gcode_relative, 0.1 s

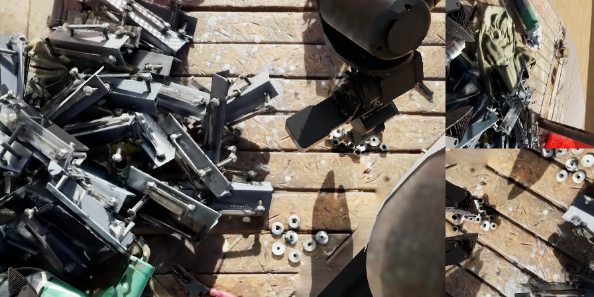R 179 -102 54, 0 0 -100, 97 -24 0, 26. L 375 445 199, 74 -32 -59, -39 -92 2, 92. Camera 152 207 1018, 14 -14 -98, -70 -71 0

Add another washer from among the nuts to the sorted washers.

T1 G91 G1 X0.7 Y-0.1 Z-14.2 A0.0 B-0.1 C-2.0 S25.7
